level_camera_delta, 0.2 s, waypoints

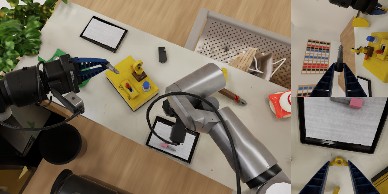R 117 732 160, 5 100 -1, -97 5 22, 41. L -118 545 256, 89 23 39, -10 94 -32, 20. Camera 758, 0 96 29, 100 0 0

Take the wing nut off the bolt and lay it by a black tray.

R499500500500500500512 L500500500500500500480
